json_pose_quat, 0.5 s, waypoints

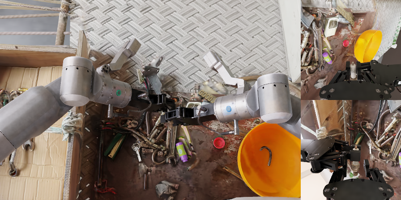R 342 3 178, 0 74 -67, -1 -67 -74, 34. L 373 11 177, -1 -75 -67, -1 -67 75, 13. Camera 131 53 988, 31 0 -95, 1 -100 0
{"right": {"position": [0.342, 0.003, 0.178], "rotation": [0.406, -0.914, 0.003, 0.000], "gripper": 0.034}, "left": {"position": [0.373, 0.011, 0.177], "rotation": [0.409, 0.913, -0.006, -0.002], "gripper": 0.013}}

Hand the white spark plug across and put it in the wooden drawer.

{"right": {"position": [0.344, -0.023, 0.196], "rotation": [0.392, -0.920, 0.014, -0.002], "gripper": 0.035}, "left": {"position": [0.380, 0.048, 0.210], "rotation": [0.387, 0.919, 0.066, 0.037], "gripper": 0.000}}
